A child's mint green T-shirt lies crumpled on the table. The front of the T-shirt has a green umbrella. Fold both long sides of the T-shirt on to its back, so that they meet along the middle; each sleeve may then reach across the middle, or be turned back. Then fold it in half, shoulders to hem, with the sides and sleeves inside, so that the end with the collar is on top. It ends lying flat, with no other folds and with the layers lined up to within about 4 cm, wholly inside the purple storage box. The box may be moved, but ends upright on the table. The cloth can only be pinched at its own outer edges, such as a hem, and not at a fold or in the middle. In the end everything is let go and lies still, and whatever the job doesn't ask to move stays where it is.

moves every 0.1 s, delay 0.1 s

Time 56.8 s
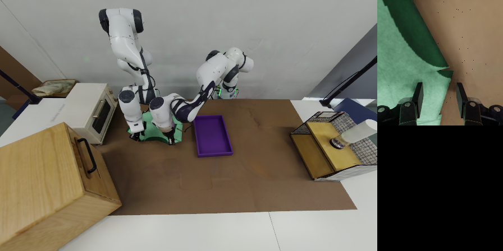C555 R431700363495600494464493407045e416574467 L484699356515599497486505599031e556619444

R500507496 L494496496
R500507496 L491493496
R500507496 L491496496
R500507496 L491500496
R500507496 L493502496
R500507496 L496504496
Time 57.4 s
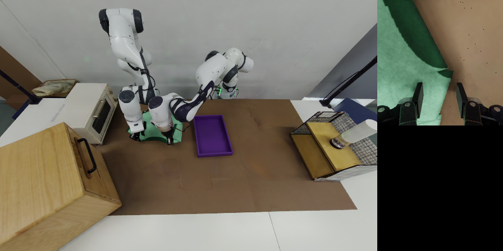C555 R431700363495600494464493407045e416574467 L482699355515599496486506599031e555619444

R500507496 L497506497
R500507496 L498505498
R500507496 L498505498
R500507496 L498505498
R500507496 L498505498
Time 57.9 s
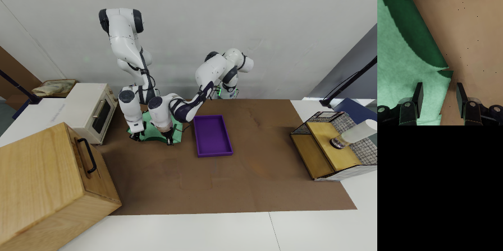C555 R431700363495600494464493407045e416574467 L482699355515599496486507599031e554620444

R500507496 L498505499
R500507496 L499505499
R500507496 L499505499
R500507496 L499505500
R500507496 L499505500
R500507496 L499505500
